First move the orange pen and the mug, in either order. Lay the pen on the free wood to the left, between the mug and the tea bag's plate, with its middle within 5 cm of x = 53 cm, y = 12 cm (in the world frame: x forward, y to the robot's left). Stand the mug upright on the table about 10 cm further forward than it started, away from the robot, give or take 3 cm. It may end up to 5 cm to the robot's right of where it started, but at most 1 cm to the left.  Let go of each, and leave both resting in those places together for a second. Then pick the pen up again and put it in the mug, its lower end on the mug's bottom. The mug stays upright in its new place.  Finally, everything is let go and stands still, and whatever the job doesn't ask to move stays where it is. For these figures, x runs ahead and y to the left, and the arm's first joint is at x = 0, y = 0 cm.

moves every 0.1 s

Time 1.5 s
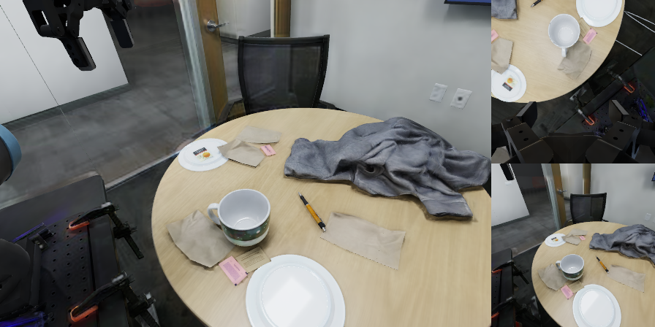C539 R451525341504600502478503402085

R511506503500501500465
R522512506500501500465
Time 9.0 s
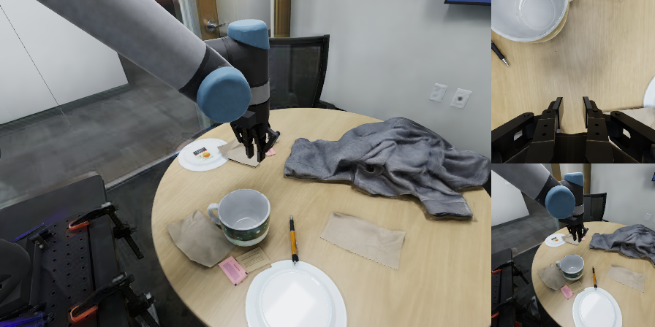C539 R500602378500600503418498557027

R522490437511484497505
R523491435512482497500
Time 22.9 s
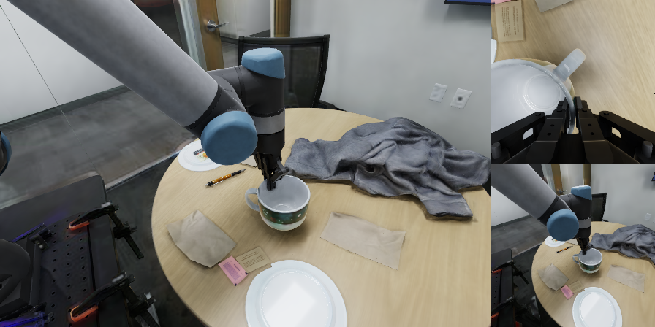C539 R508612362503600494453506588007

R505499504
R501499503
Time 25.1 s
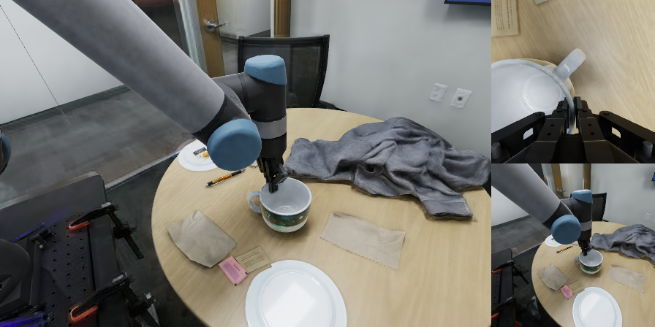C539 R509615363503600494453506588007

R500500499500500500540
R500500499500500500540
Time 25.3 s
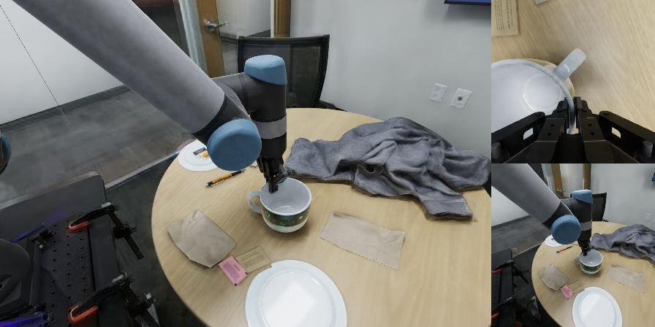C539 R509615363503600494453506588012

R500499500500500500540
R500498500500500500532
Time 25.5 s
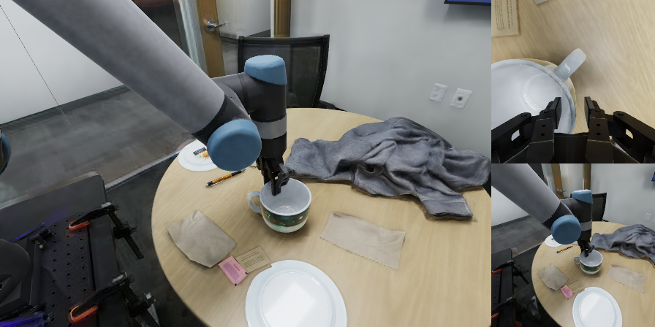C539 R509615363503600494453506588035

R498487501500500500521
R497476502500500500510
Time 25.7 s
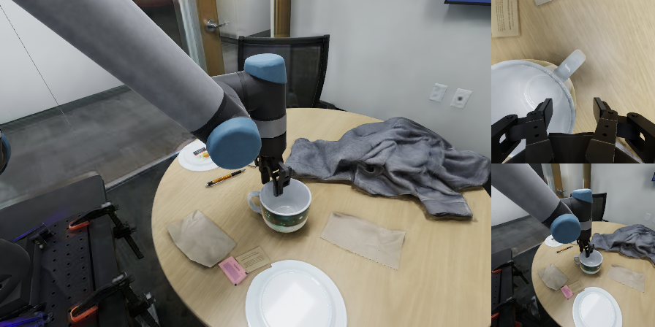C539 R508613363503600494453506588049

R485461511502499498500
R473453519503499496500
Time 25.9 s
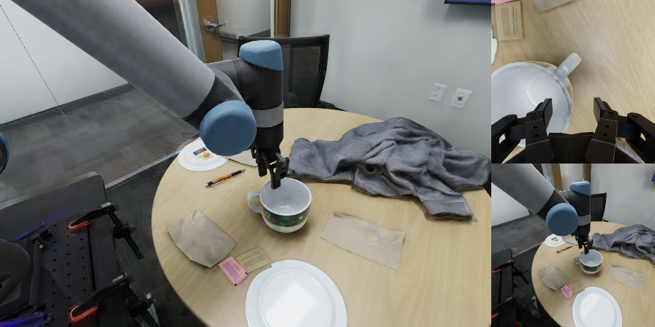C539 R505606365504600495452506588050

R455465531507498491500
R445483536510498488500
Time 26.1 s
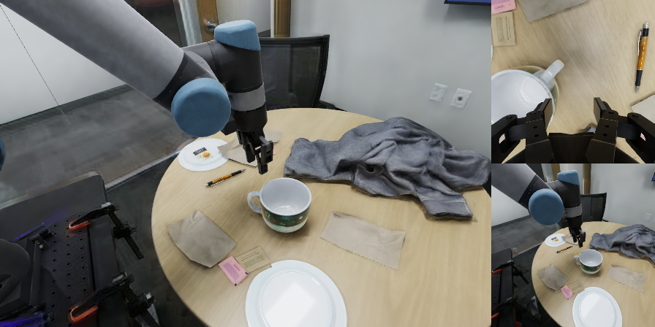C539 R497600371510600500452505587050

R439508540512498486500
R442517539512498486500
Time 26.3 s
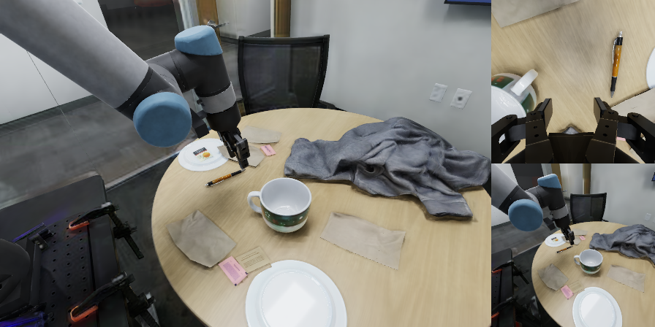C539 R486602378519598507451503587050

R448530536511498487500
R453536533510498489500
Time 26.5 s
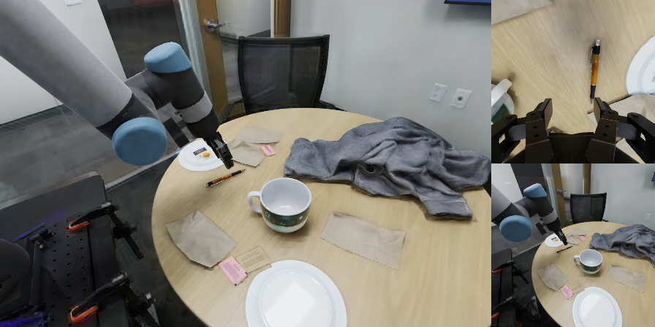C539 R477608384527595515450501587050

R470535525506499494500
R482529517503499497500
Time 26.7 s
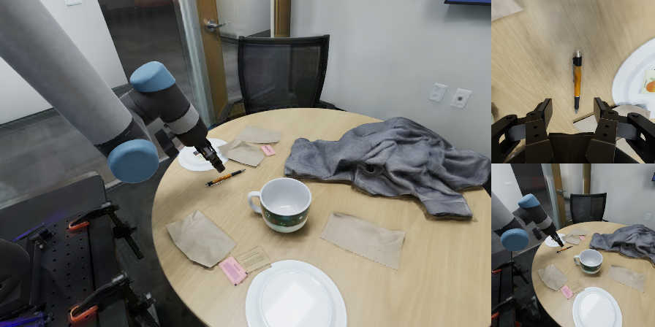C539 R471614389531593518449500586050

R494516507
R497507503
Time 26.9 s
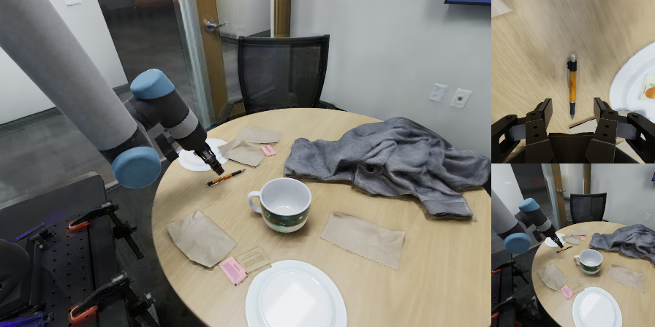C539 R471617390531593519449500586050

hold
hold
R503509502500501501500
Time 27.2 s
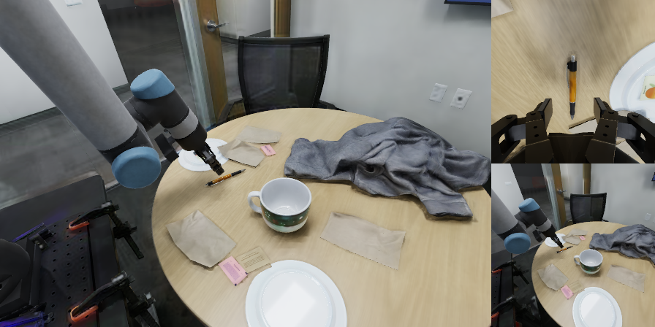C539 R471617390531593519449500586050

R506519503500503501500
R508526504500503501500
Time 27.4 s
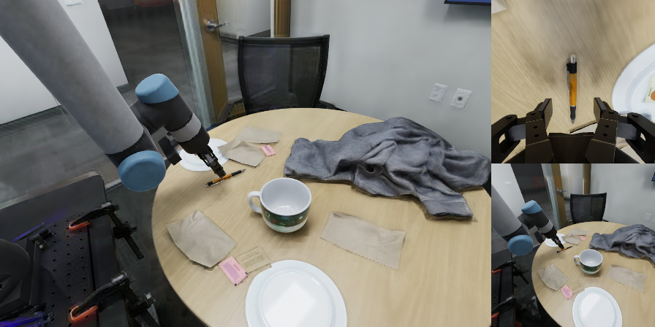C539 R472621390531593518451500587050

R508525505500503500500
R507519504
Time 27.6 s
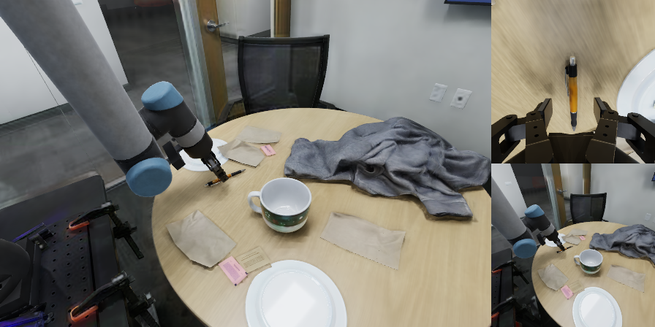C539 R473625391531593517452500588050

R505514504
R503507502
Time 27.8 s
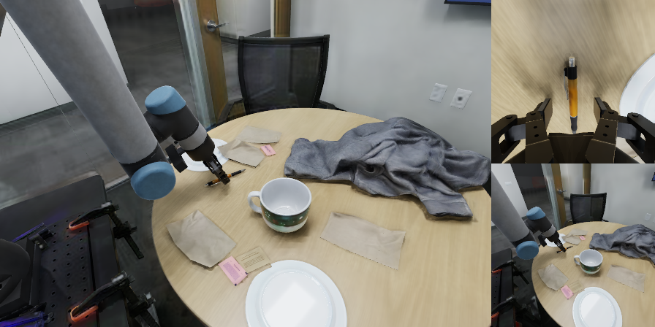C539 R474628391531593517452500588050

R502503501
hold
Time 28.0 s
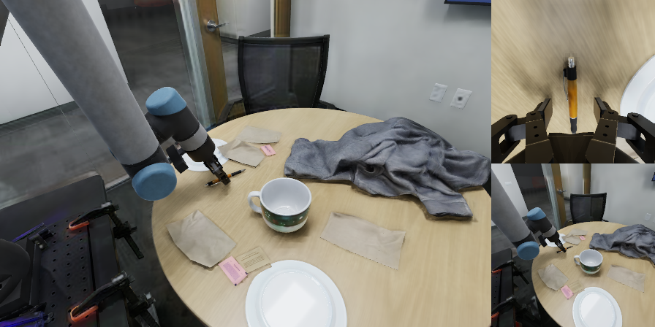C539 R474628391531593517452500588050

hold
R501500501500500500460
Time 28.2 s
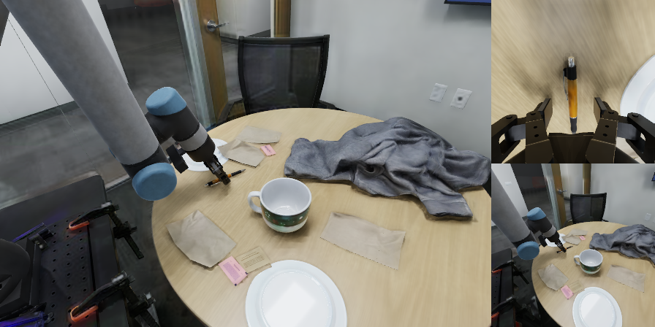C539 R474628392531593517452500588050

R501500500500500500460
R500500500500500500460
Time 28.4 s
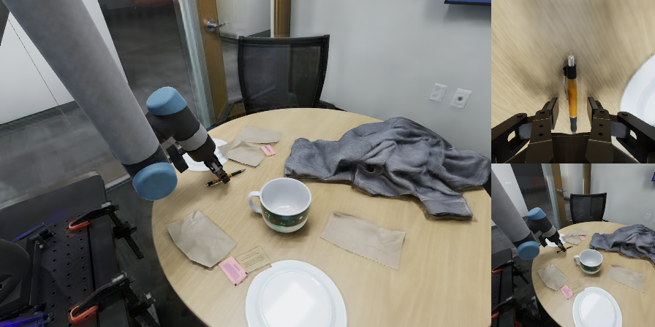C539 R474628392531593517452500588028

R500500500500500500465
R499500500500500500479
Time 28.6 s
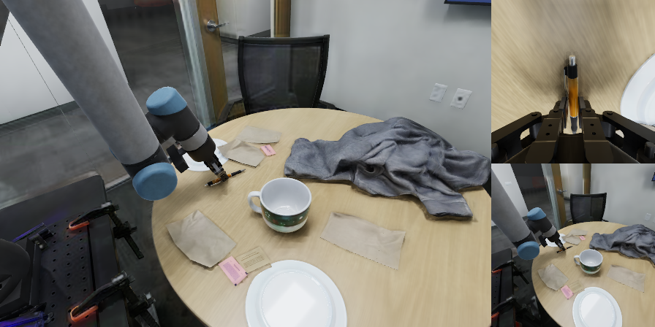C539 R474628392531593517452500588013

R499501500500500500488
R499501500500500500488
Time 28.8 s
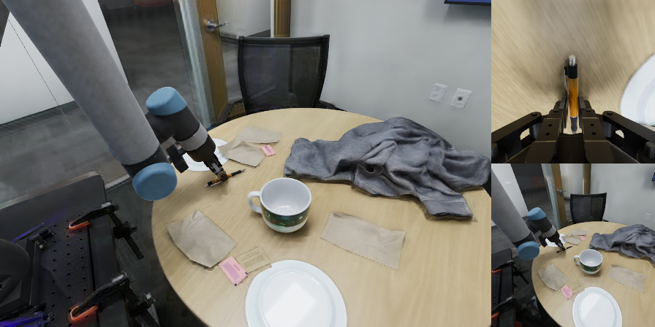C539 R474628392531593517452500588013

R500501500500500500488
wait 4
R500489499
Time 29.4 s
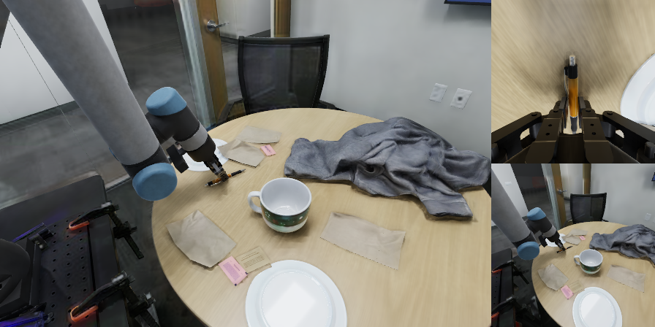C539 R474628392531593517452500588013

R502477497
R510458489498499504490
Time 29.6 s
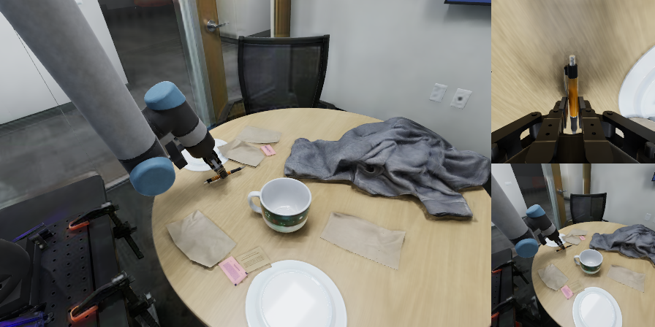C539 R474623391530594517452500588013

R517447481496500507490
R526444471491500516490
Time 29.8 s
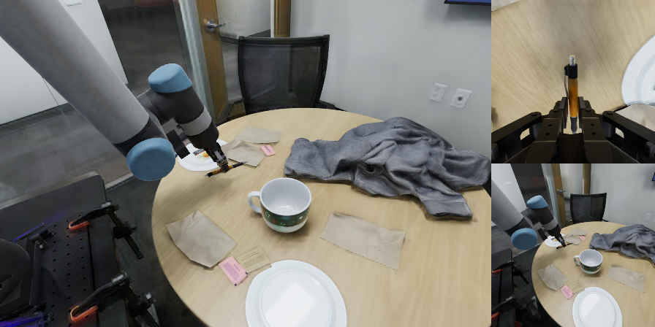C539 R477614387524596513452500588013

R520462478492500514490
R524465475489500519490
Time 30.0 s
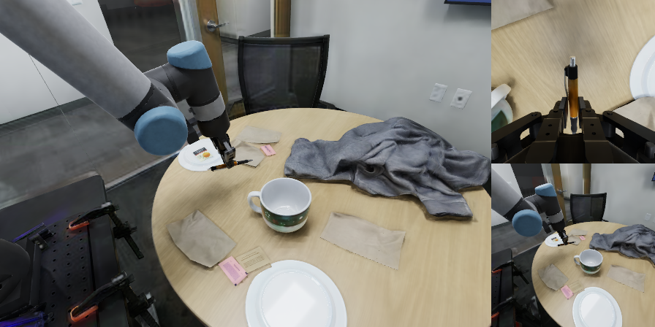C539 R481608382513599507452500588013

R515477484493500512490
R527467472489500520490
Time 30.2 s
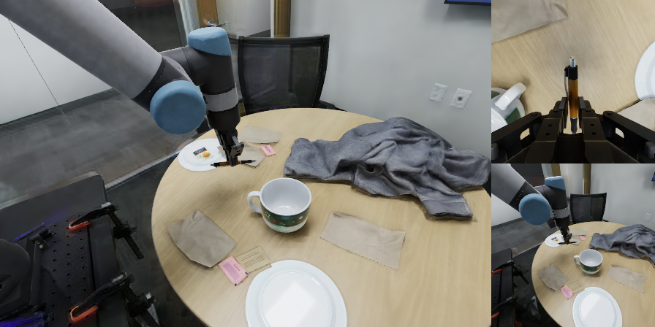C539 R484603378502600501452500588013

R532466464487500525490
R544459451482500533490
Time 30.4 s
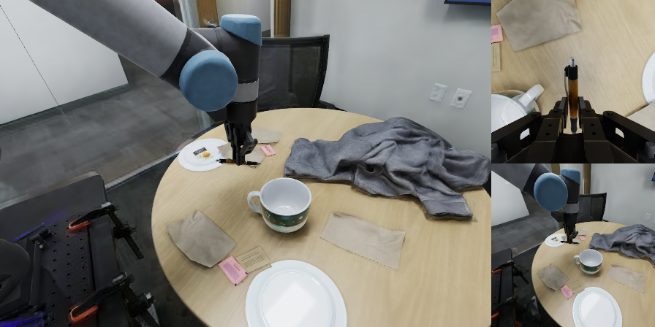C539 R490597371484598491452500588013

R543464449482500533490
R544473449485500528490
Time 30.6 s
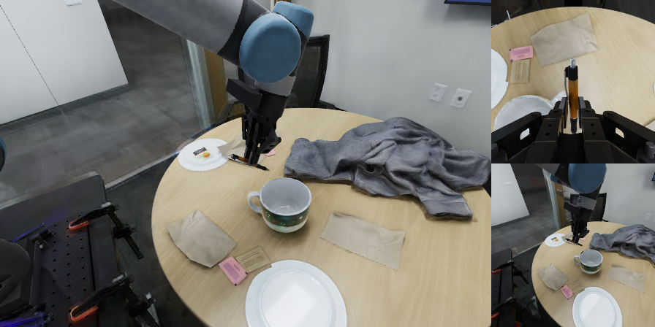C539 R498591362464591480452500588013

R543478450488500522490
R533492462493500512490
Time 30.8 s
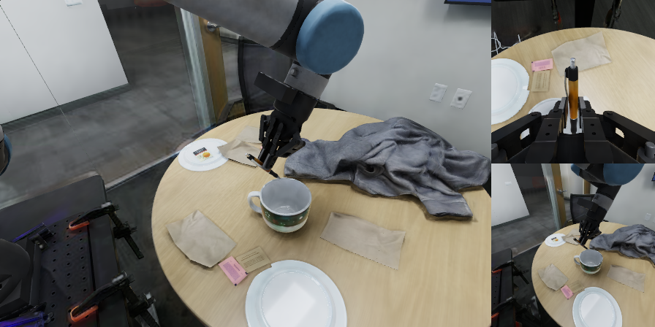C539 R506587353452584474452500588013

R524501474497500505490
R512505488
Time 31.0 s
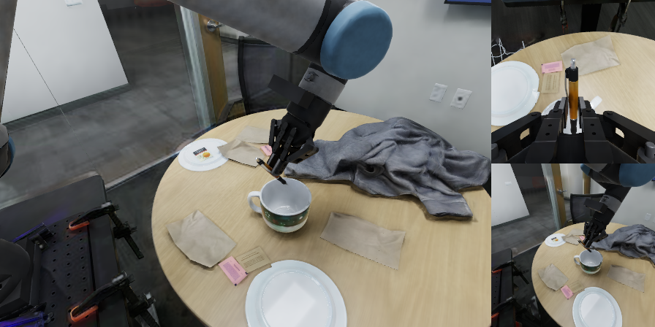C539 R509588350450582473452500588013

R506502494
R502500499
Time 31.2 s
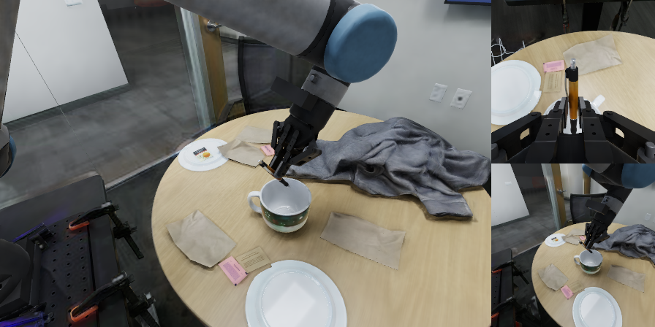C539 R510588349450582473452500588013

R502499499
R502499499
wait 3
R500508499
R500517499
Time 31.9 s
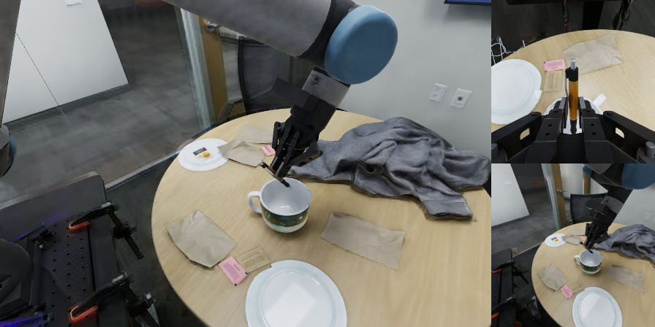C539 R510590349451583473452500588013

R499530499
R499536500
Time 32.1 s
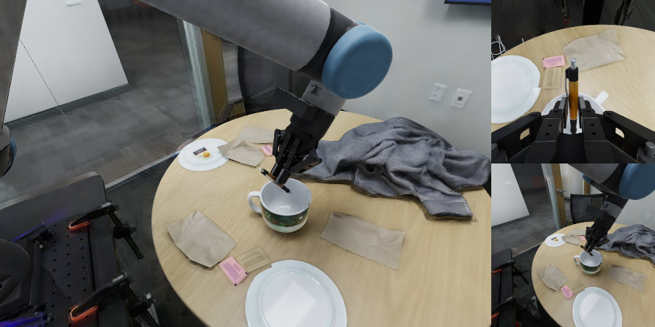C539 R510595349451583473452500588013

R498538500
R498536499
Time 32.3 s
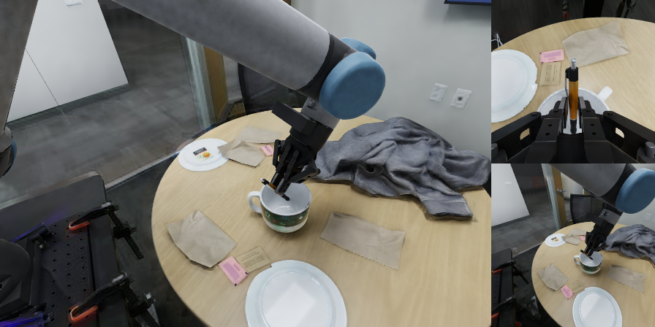C539 R510602349451583473452500588013

R498531499
R498528499
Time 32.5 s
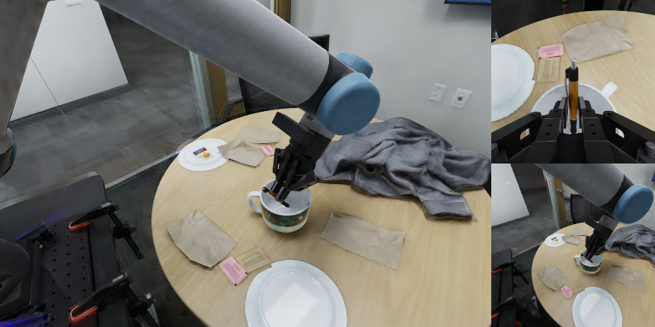C539 R511607348451583473452500588013

R498520500
R497515500
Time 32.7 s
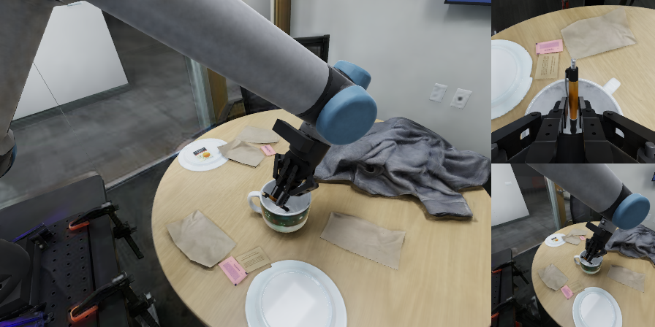C539 R511610348451583473452500588013

R497508500
R497505500
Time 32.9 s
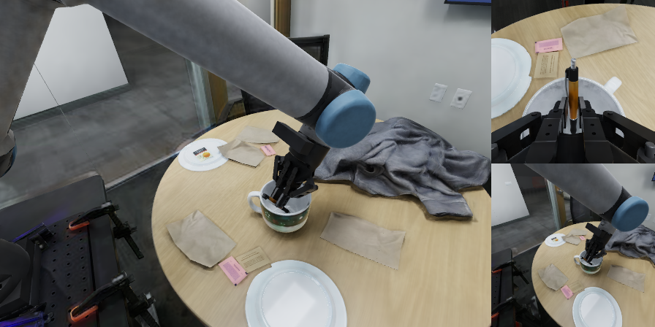C539 R510611348451583473452500588013

R498503500
R498502500
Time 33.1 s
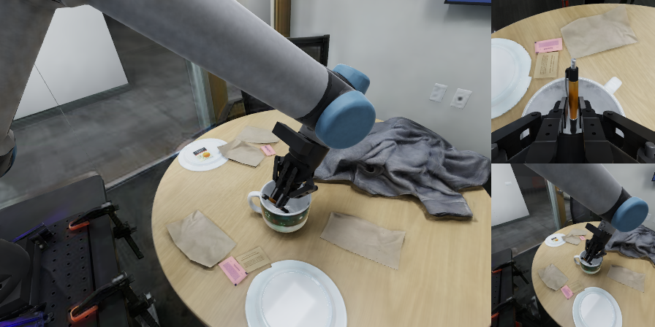C539 R510611348451583473452500588013

R498502500
hold
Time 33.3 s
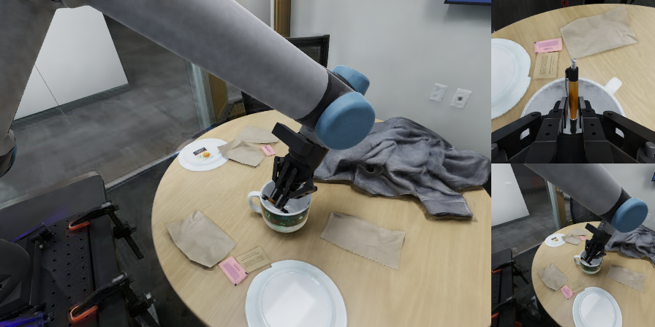C539 R510612348451583473452500588013

hold
hold
hold
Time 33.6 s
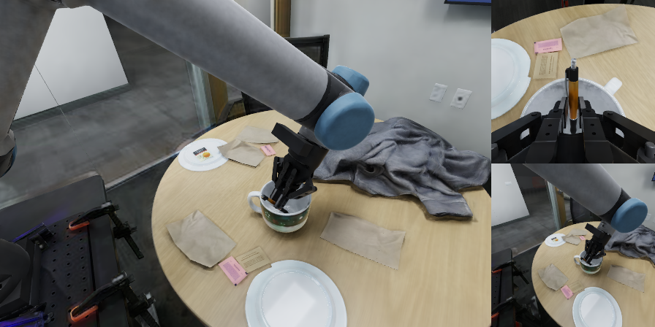C539 R510612348450583473452500588013

R500499500500500500515
R500499501500500500515
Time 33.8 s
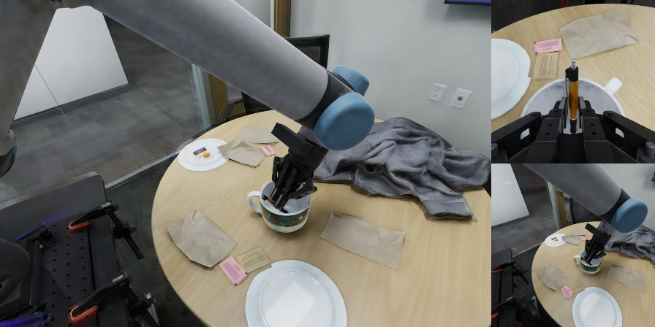C539 R510612348450583473452500588016

R501499501500500500515
R501498501500500499508
